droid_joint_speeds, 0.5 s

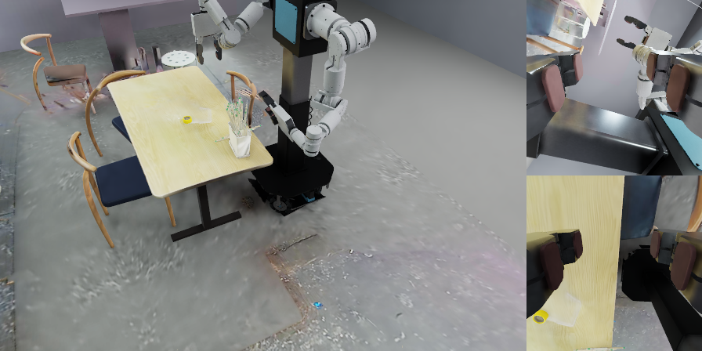R joints 152 -109 -63 -99 121 -142 -143, 353 -433 169, -1 0 -100, -100 -2 1, 101. L joints -78 -102 60 -106 -88 120 -23, 247 104 143, 2 -100 3, 34 3 94, 102. Camera 1020 1642 1186, -33 -66 -67, -90 44 0

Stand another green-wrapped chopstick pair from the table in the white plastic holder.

[0.00, 0.00, 0.00, 0.00, 0.00, 0.00, 0.00, 0.00, 1.00, -0.45, 0.12, 0.01, -0.10, -1.02, 1.13, 0.01]
